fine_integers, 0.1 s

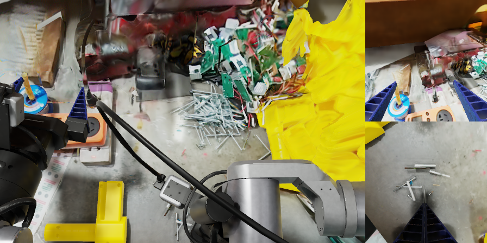R 264 -40 22, 11 24 -96, 90 -44 0, 3. L 445 227 192, 96 -13 -26, -14 -99 -2, 103. Camera 148 -2 835, 35 1 -94, 3 -100 0
26358,-3995,2228,-25270,-15789,-3348,317,44487,22726,19206,24288,-1828,18734,10340

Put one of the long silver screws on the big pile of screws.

26556,-3912,3783,-25275,-15799,-3415,0,44487,22726,19207,24288,-1828,18734,10340
